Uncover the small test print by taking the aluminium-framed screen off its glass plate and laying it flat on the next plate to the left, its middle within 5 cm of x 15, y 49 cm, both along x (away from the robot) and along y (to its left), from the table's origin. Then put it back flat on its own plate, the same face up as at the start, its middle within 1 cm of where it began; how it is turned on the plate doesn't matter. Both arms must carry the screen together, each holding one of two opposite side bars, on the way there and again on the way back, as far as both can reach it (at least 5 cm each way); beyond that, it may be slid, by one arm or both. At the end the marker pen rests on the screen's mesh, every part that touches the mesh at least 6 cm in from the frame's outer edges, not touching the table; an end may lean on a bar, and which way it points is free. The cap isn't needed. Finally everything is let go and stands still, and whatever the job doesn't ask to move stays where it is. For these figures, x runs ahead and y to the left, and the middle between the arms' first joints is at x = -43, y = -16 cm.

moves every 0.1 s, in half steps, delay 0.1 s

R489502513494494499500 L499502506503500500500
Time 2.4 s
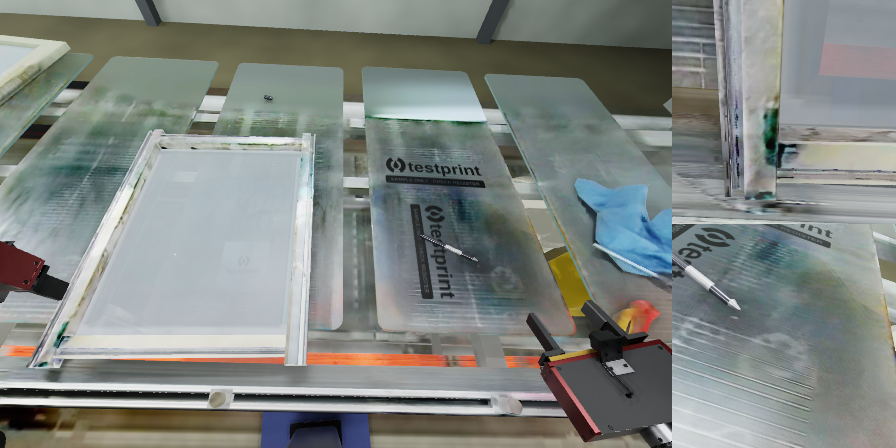C559 R596607276491534594595474518077e609579143 L382609280502600501600498505078e382588235

R478504524492490499500 L499502513
R455500550485478496500 L498504521507500500500
R441504568475470493500e690528688 L496504532511502502500
R427496583477462489495e669508741 L495508544514502502494
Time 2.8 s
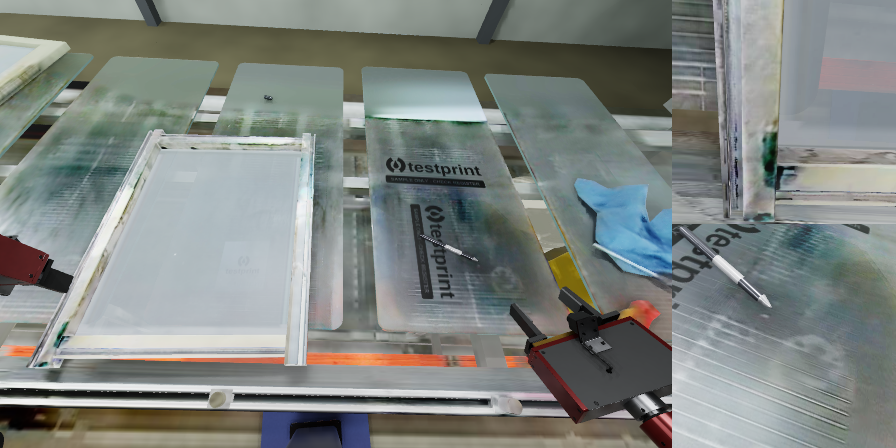C559 R589610283482546587592478531077e626583160 L382610284502600505600497505078e381588234

R426500592473460487495 L495510554517500500494
R427494596475462489500 L493512558518500501500
R422490597475466493500 L492512563520502503500
R413492584476476495500e472462689 L495514564521502502500
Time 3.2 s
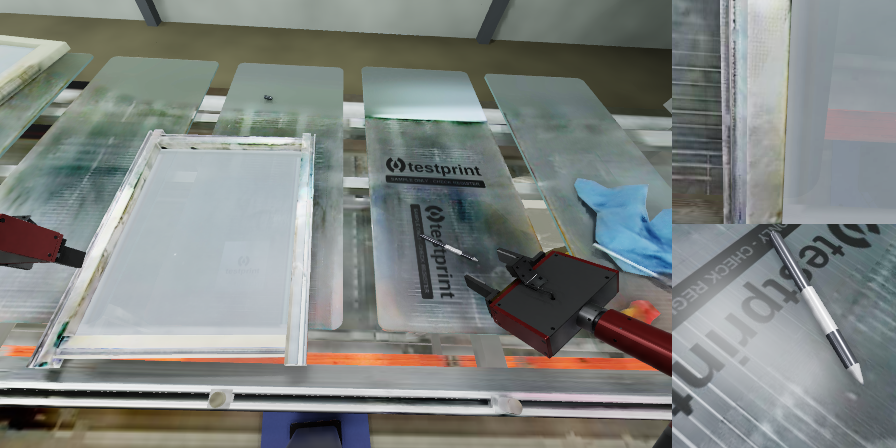C559 R572613299463566565578484560073e645583208 L381612297502598520600497505073e379588234

R400494573478482497500e451456673 L493514565521500502500e504506492
R394500555480490497494 L492516563521500502494e505506494
R384502535482500499494 L496516565521502502494
R376506507486510501500 L495516564520502503500
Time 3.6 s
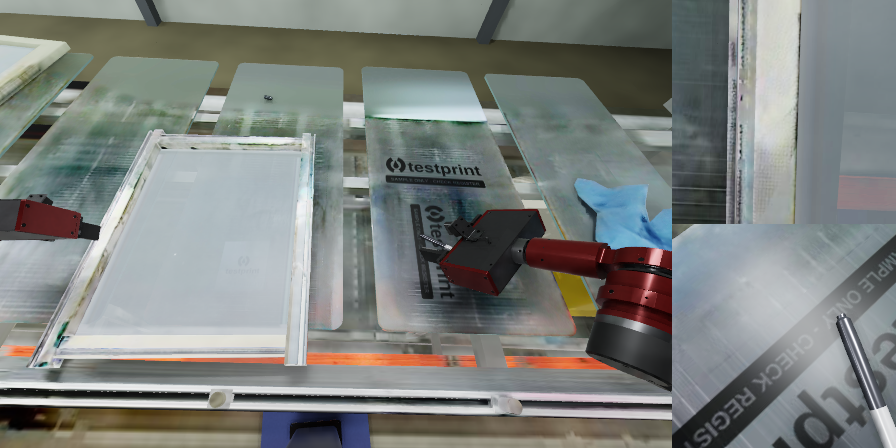C559 R551615312460578548571494570069e633578240 L380614312501593536600498504069e379589232

R376508489491520502500e389510554 L493516565521500502500
R379514467494528502500e382520529 L493516565521500502500
R385512455497532502500 L493518562520502503500
R383514442498536501500 L495518564521502502500
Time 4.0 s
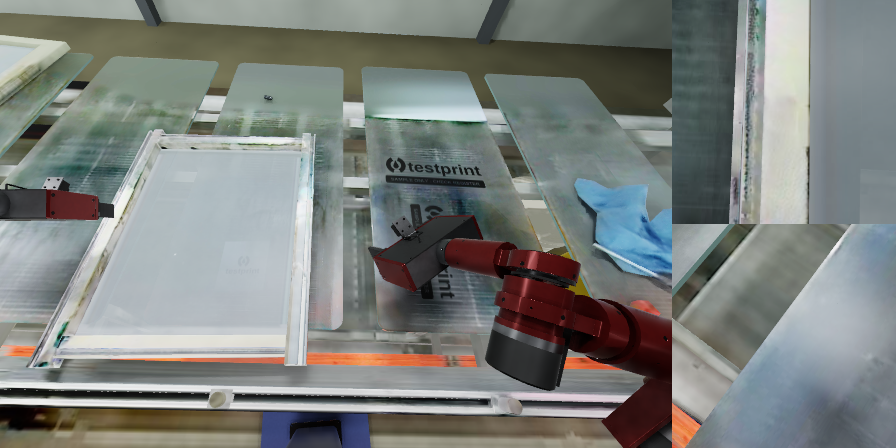C559 R527617309469581550584499555068e609581250 L378617327499586552600499503068e378589231

R388512438500538503500 L495518561520500500500
R387512434501538502500 L494518556518500501500
R388514436501540502500e345504445 L495516554517502503500
R393510439501536502500e355492438 L496512545513502501500
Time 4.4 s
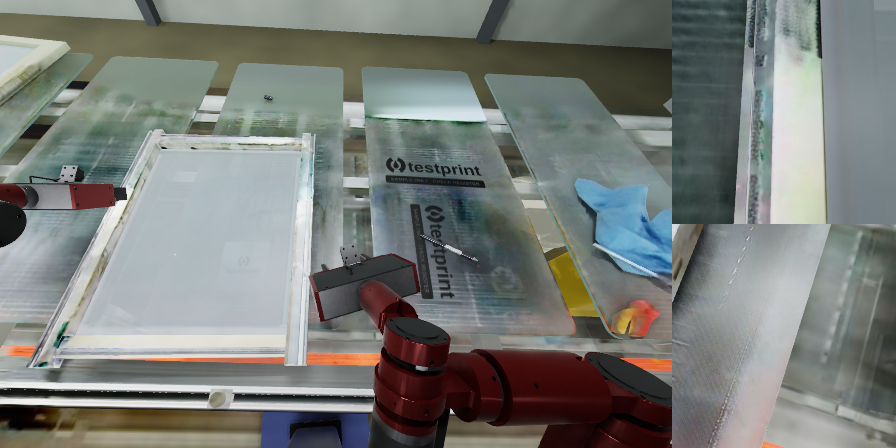C559 R505621298486580558597499525068e580584245 L377621340499576565600500502068e378590231

R403510439500534503500 L496510535510500500500
R432506458501524502500 L498506524508500501500
R454502472500514500500 L501504514
R478500487 L500502507
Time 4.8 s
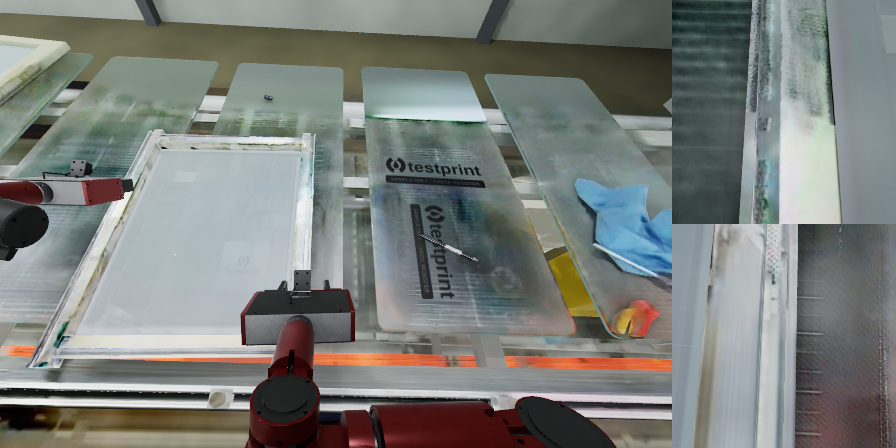C559 R489623288498580560600500503068e556580235 L376623347499571570600500502068e378589232

R492498496
hold
hold
R498512501 L502512503
R497524502 L505524506
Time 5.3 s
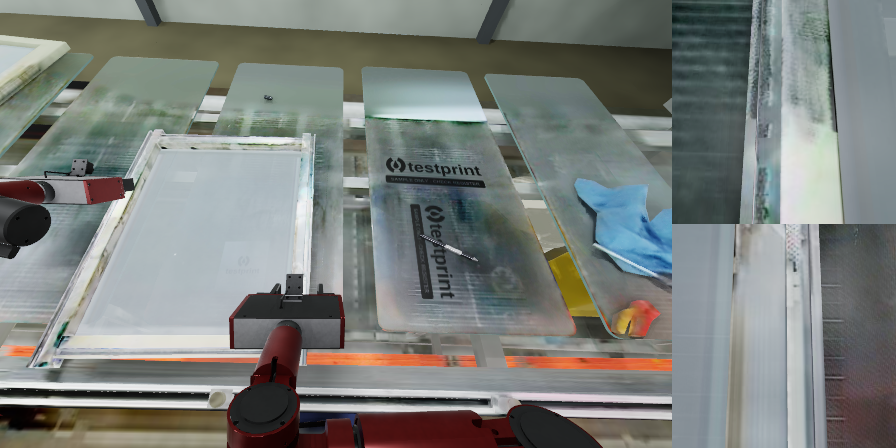C559 R487623287499580560600500501068e553579233 L376623348499571570600500502068e379589232

R498536504 L504536505
R498546504 L504544505502500499500
R501536502499500498484 L503536500502500499484
R502524499499500498484 L500524497500500500484
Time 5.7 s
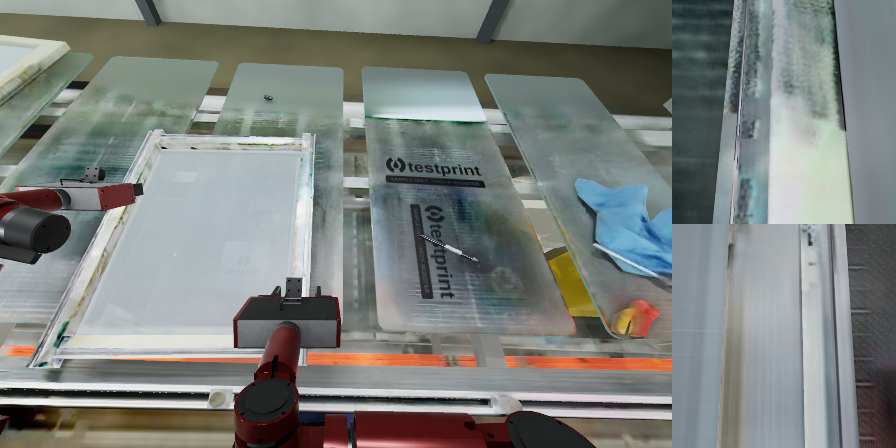C559 R486631288499580560600500502063e553580232 L377630349499570571600500501063e380589232

R502512499500500500479 L499512498498500501479
R502504499500500500483e504498509 L500504500498500501483
R500500500500500500494e503496510 L501500502500500500494
hold
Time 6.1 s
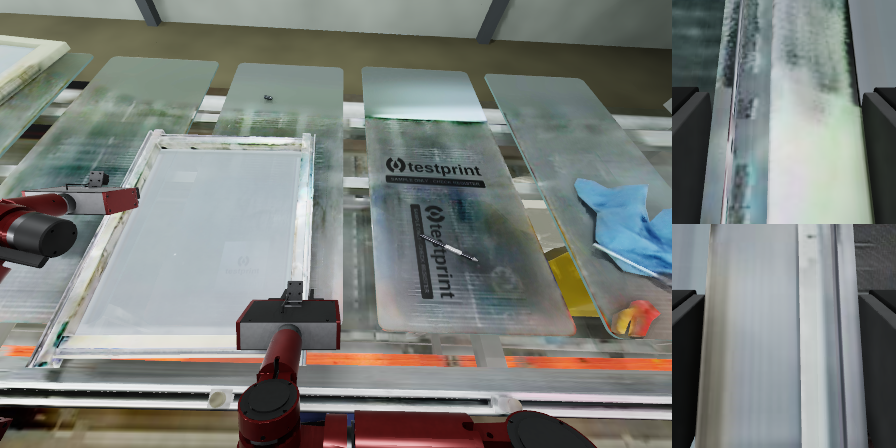C559 R486633288499580560600500502038e553580232 L377633349499571570600500502039e380590231

hold
hold
R500500500500500500462 L500500500500500500461
R500500500500500500462 L500500500500500500461
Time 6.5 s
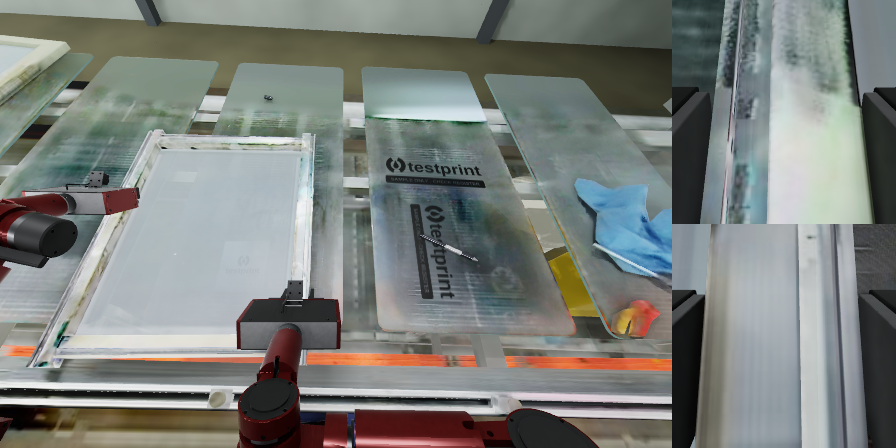C559 R486633288499580560600500502038e553580233 L377633349499571570600500502039e380590231

R500500500500500500462 L500500500500500500462
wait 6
R500494500503500500490 L500492500503500500490
R500488500 L500486500
R497476502503500500490 L497476500503500500490
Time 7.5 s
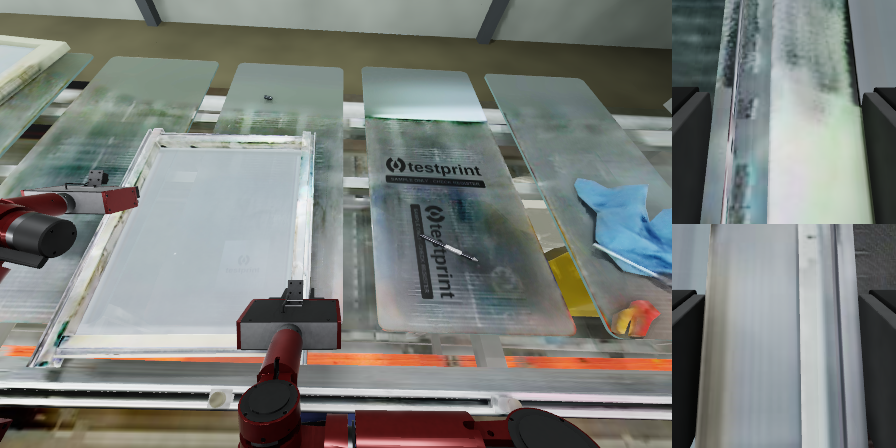C559 R487632288499579561600500502038e553579233 L377632349499570571600500502038e380590231

R495466506 L493466500
R487460512501498502490 L480462500502498499490
R480458517501496502490 L471460501503496500490
R471472528501494502490 L460472502501494502490
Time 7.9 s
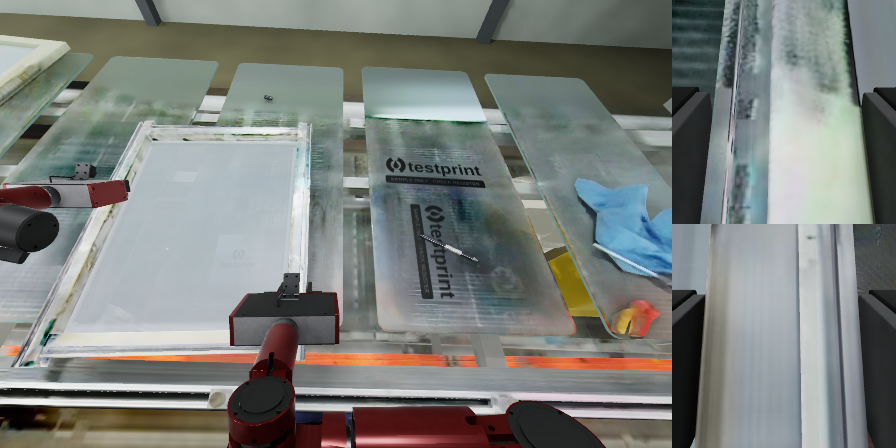C559 R484624290498579561600499504038e551576235 L373624349498569572600499504038e378589231

R463486534501492502490e477462519 L450488502500492500490
R463492537500492500490e475460516 L444494501500490500490
R464492542502492499490 L444496501500490500490
R468504534503492500490 L451508501500492500490
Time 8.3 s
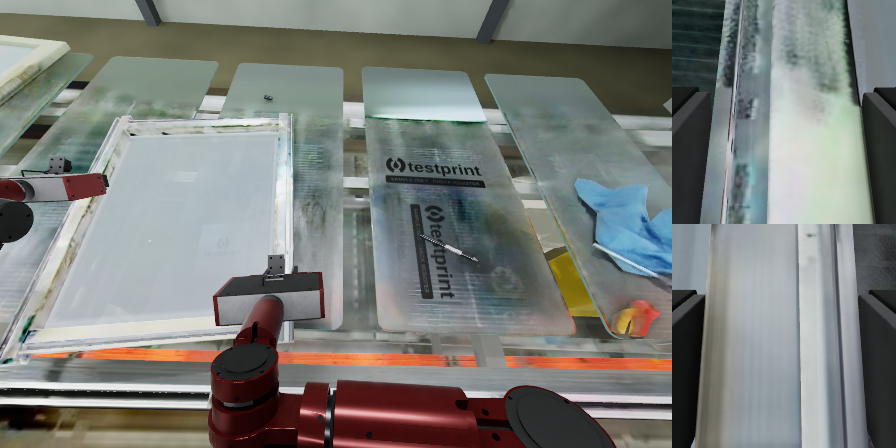C559 R477623297494579561600500510038e547570237 L363623349493569572600500510038e375588232

R470516530503494500490 L456520500500494500490
R480528520 L472530498
R490530510500498500490 L486534501500498500490
R497522510 L494530499
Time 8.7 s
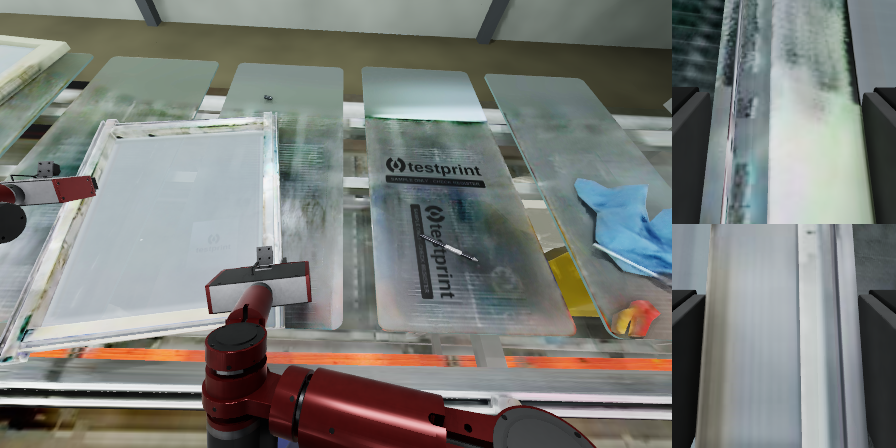C559 R472628302491579561599500514038e541565234 L356627349490569572599500514038e372587232

R499518506 L497522500
R501512504 L499516498
R501508502 L499512498
R501504502 L500508500
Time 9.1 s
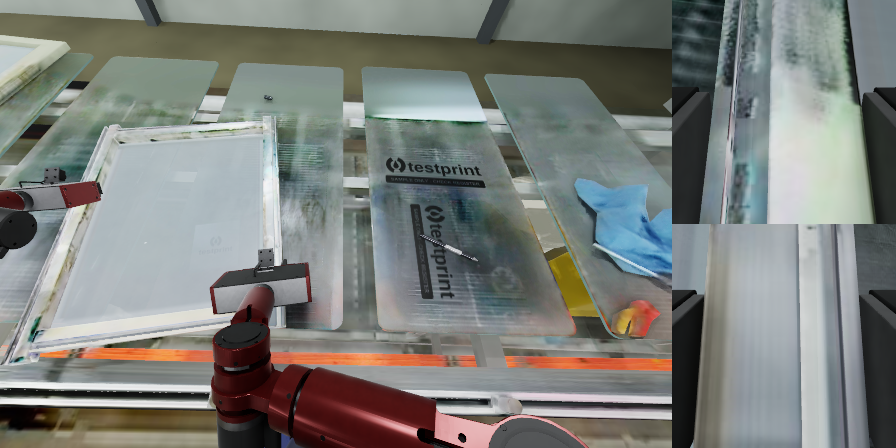C559 R472632302491579561599500515038e539564233 L355632349490569572599499514038e373587232

hold
hold
hold
R500500500497502500514 L500500500498500501514
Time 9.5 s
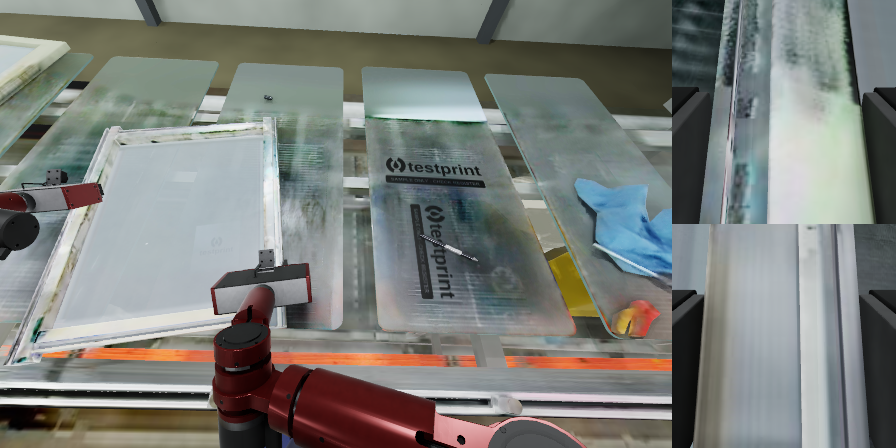C559 R472632302491579561599500515038e539563233 L355632349490569571599499514038e373587232

R500500500496502501512 L500500500498500501510
R499494506500500500517 L501496502501500502516
R498498501499500498506 L500498500500500500507
R500486500498500507508 L503496483497500500509
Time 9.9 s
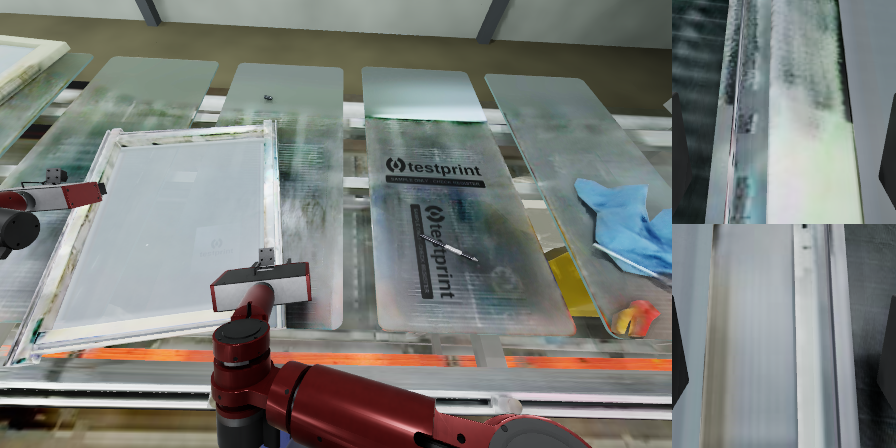C559 R472632302491580560599500514057e540562236 L355632349490569571599500514056e373588231

R499468506499500516506 L502492472498500501506
R504472499494500519500 L507494445
R507470492495500516500 L511494420497500500500
R508480491494500509500e533518518 L513500403
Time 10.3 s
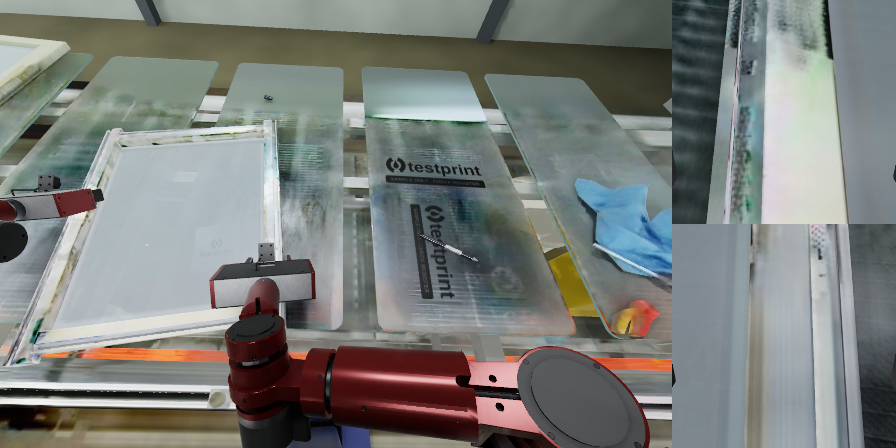C559 R471625302482578559598512514063e549563246 L357629341490570571599500514063e373592224

R507492492495500504500e516520498 L513502396
R502508486 L515508392
R500508490 L515508392
R501508492 L514514401
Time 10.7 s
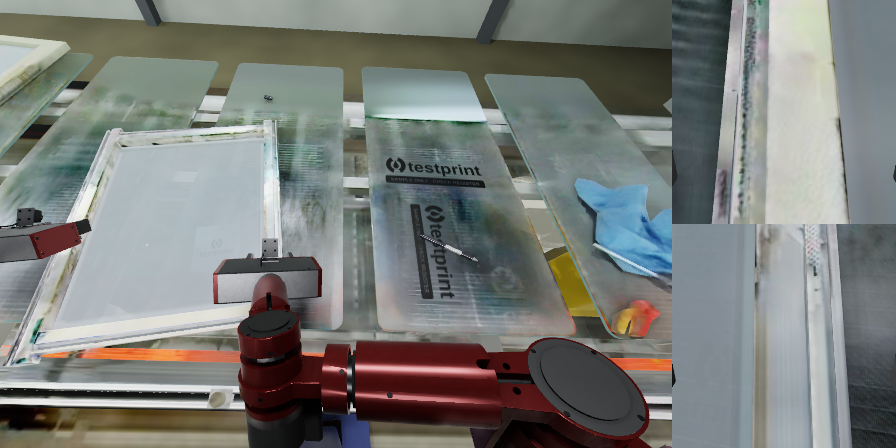C559 R472622302479578559598516513063e553566247 L360629319490570571599500514063e375600206

R500508493 L513520409
R500508493 L509520434497498500488
R501508492e498508491 L506518458497498500488
R501506494e498510491 L503508480500500500481
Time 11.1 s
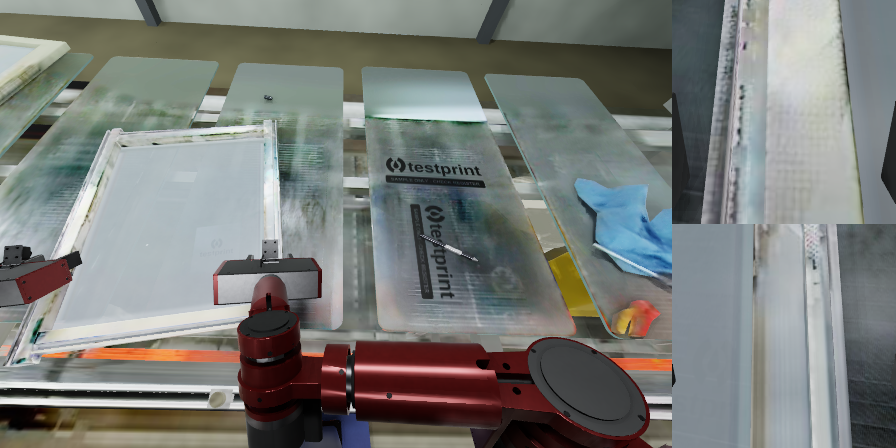C559 R472622302479578558598516513063e553565247 L362632303490571570599500514054e378604191

R498506494 L500504493500500500484
L499500498500500500494
hold
hold
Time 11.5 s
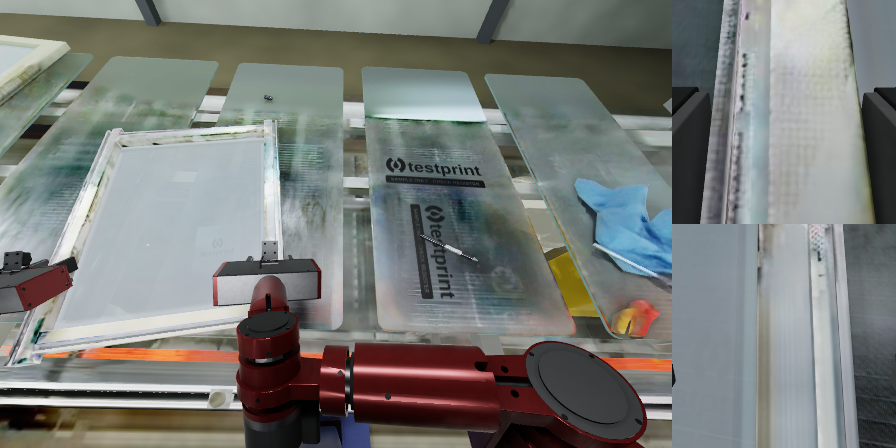C559 R471623301479579558598516514063e552566247 L362633302490571570599500514039e379604189

hold
L500500500500500500461
L500500500500500500461
L500500500500500500462
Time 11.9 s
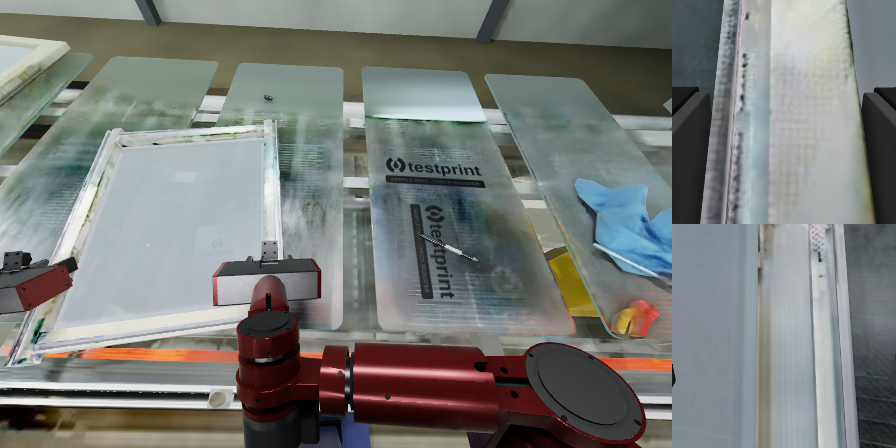C559 R471623301479579558598516514063e552566246 L362633302490571570599500514039e379604189

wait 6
L493492500
L484486499500500503490
L463488500
L446494500
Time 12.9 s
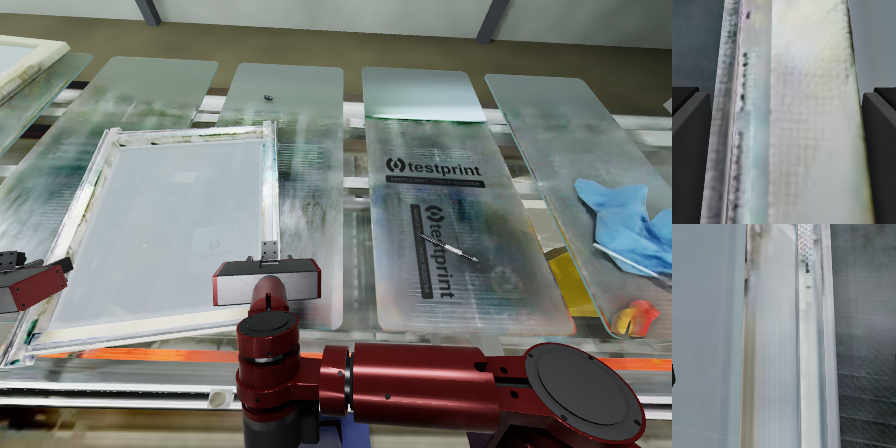C559 R471623301479579558598516514063e552566246 L360632301490571569599501513038e376603189

L428496500
L418496500501500502490
L416496500
L414496498498500501490
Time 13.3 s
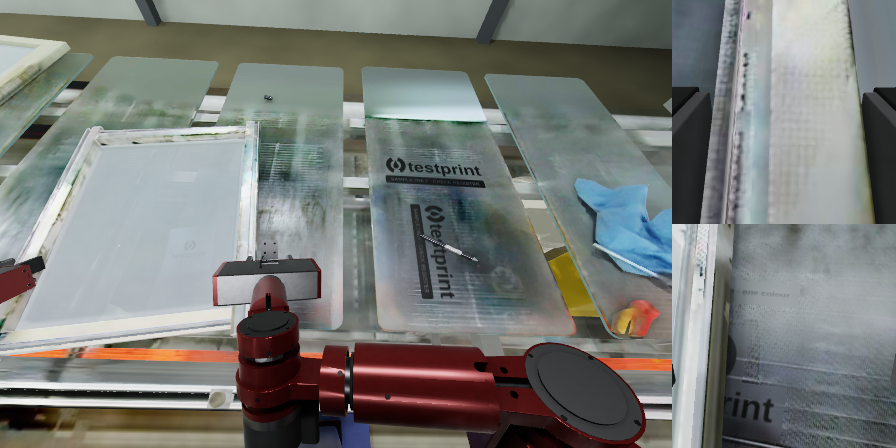C559 R471623301479579558598516514063e552566246 L345631301490571570599501513038e366600188

L414496498
L413496499501500502490
L414496498
L413496497501500502490
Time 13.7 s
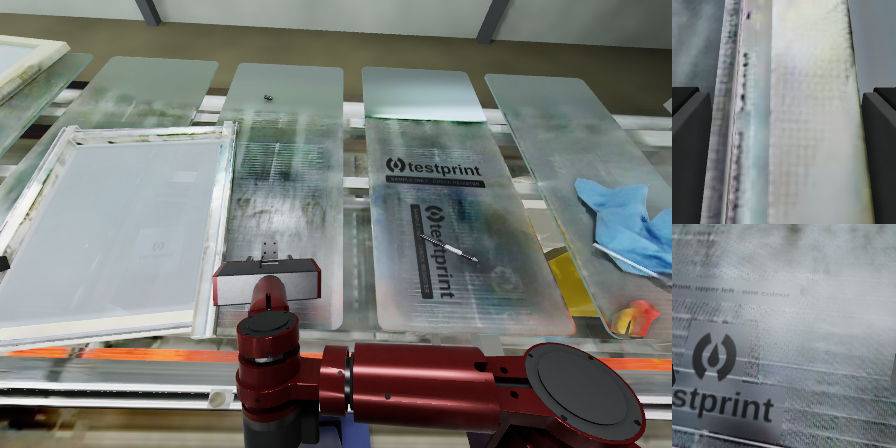C559 R471623301479579558598516514063e552566246 L328631301491571570599501512038e354594188

L414498498
L414498498498500501490e459468515
L417494499
L416494500500502500490
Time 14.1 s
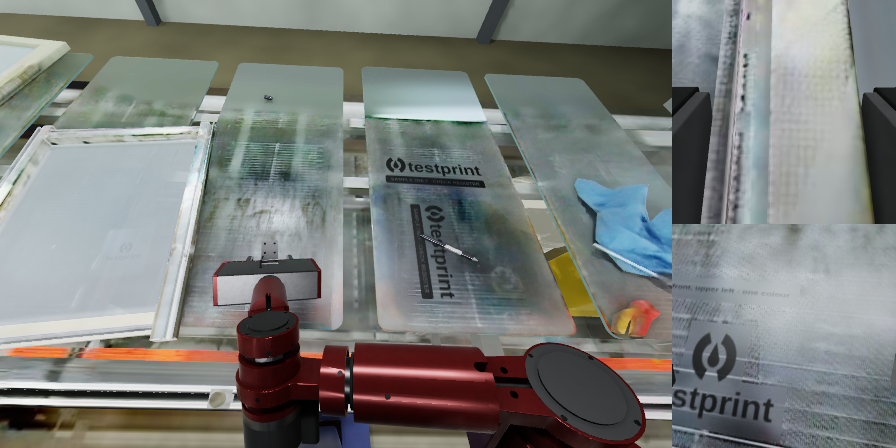C559 R471623301479579558598516514063e552566246 L310632300491571570599501511038e345587190

L414494498
L413492499
L414494501
L414494501
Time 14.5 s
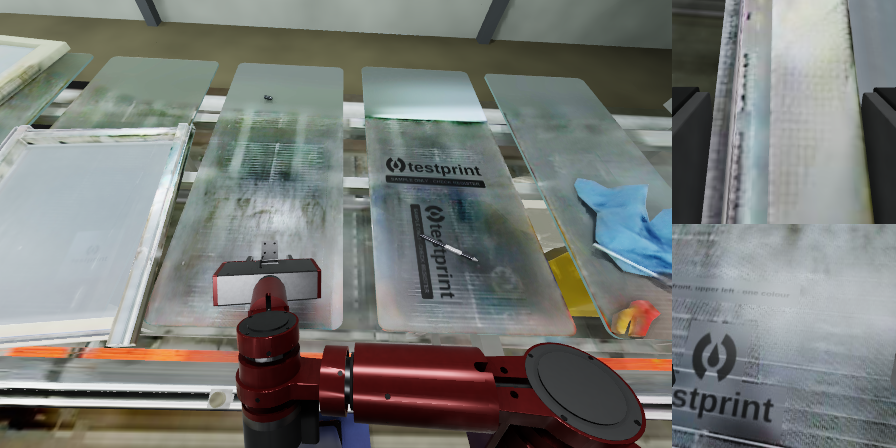C559 R471623301479579558598516514063e552566246 L293632300492571570600502509038e336578195

L424492501501500502490
L435490503
L455496503502500499490
L471498504
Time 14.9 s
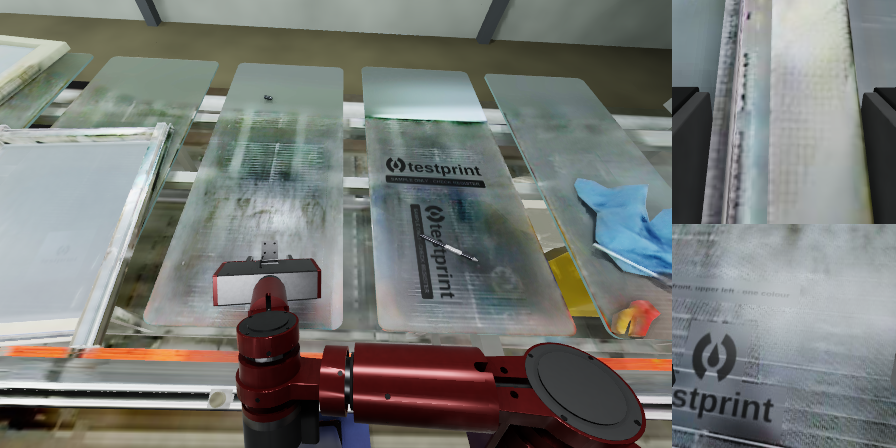C559 R471623301479579558598516514063e552566246 L278632299493571570600502509038e331569204

L486498505
L495496504
hold
hold
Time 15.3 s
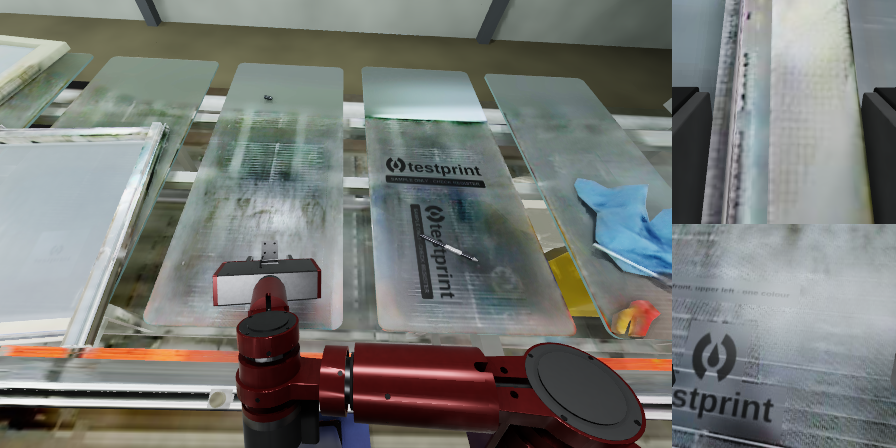C559 R471623301479579558598516514063e552566246 L276632300493571570600501509038e331567207

L500498500502500499521
L500498500502500499521
L498500501500500500516
hold
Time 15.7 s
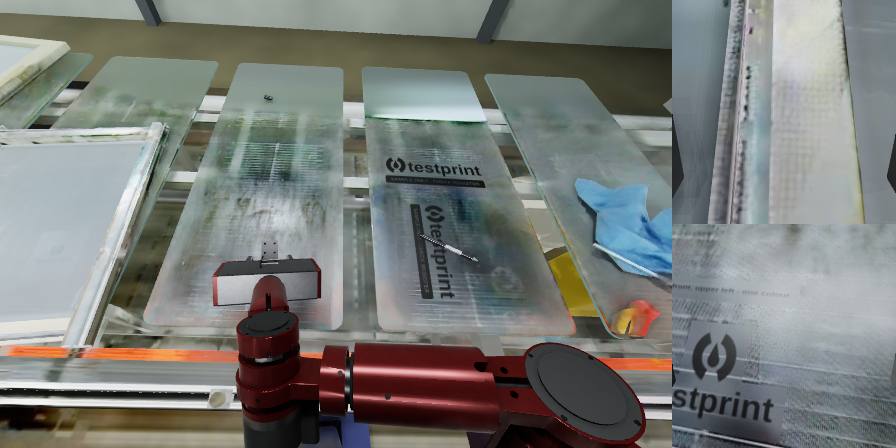C559 R471623301479579558598516514063e552566246 L276631300493571571600501509059e331567207

hold
hold
hold
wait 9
L502506499499500498488
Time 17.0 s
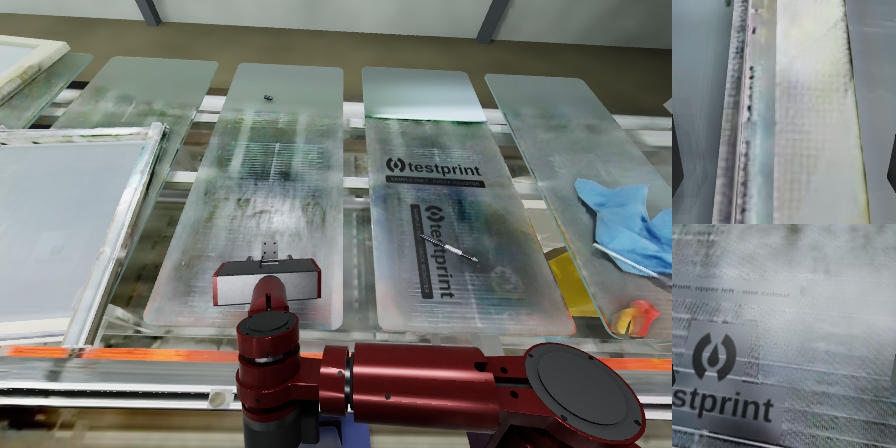C559 R471623301479579558598516514063e552566246 L276631300493571571600501509059e331567208

L504512499500500497488
L503508500502500499460
L501502502500500500460
L501500502500500500462
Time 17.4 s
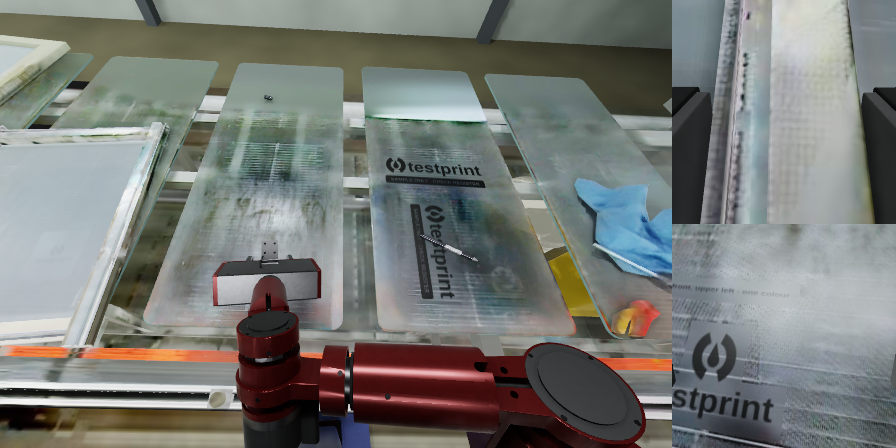C559 R471623301479579558598516514063e552566246 L276633300494571571600500509038e331567208

L500500500500500500462
L500500500500500500462
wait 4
L507494500
L513486501
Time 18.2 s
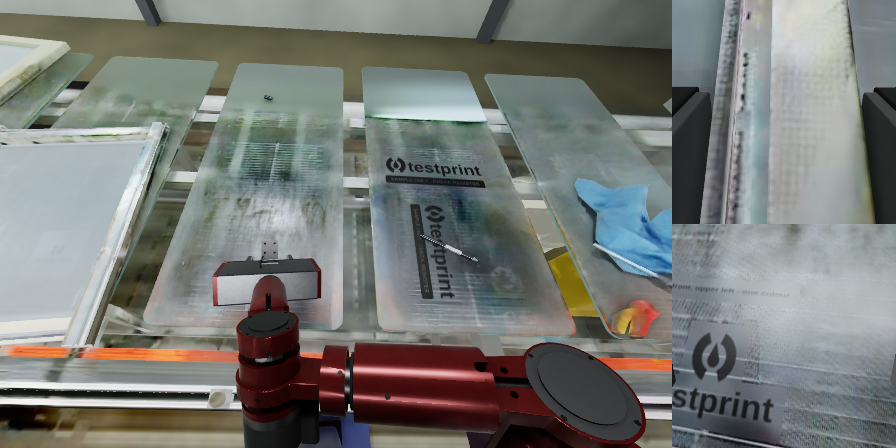C559 R471623301479579558598516514063e552566246 L277633300494571571600500509038e331567208

L534490500500498497490
L552494499501498494490
L569504496498498494490
L579502499499496496490
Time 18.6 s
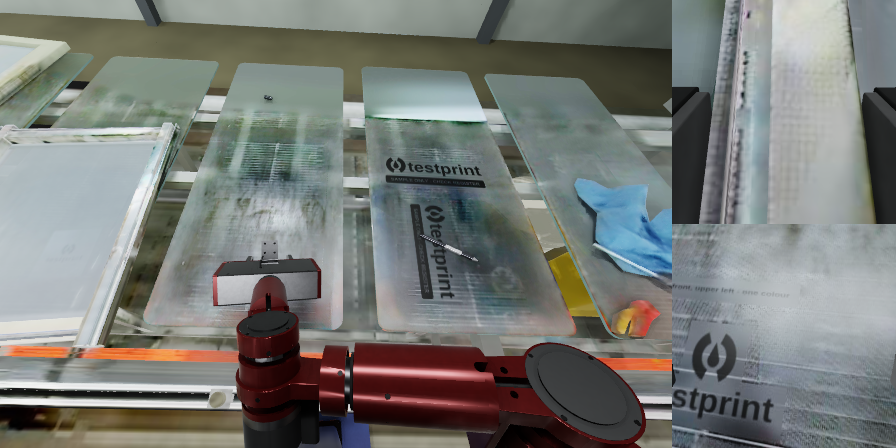C559 R471623301479579558598516514063e552566246 L287630300494571570600500509038e333573199

L583504498
L582502500
L583500501
L583500501e546546481
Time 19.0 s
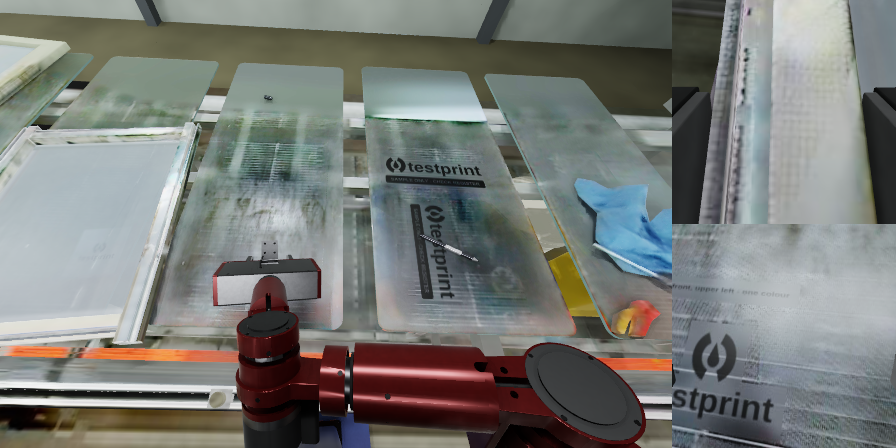C559 R471623301479579558598516514063e552566246 L302631300494571570600499510038e338581191

L583502501502496499490e552548487
L584502503
L586504502500498500490
L584502503
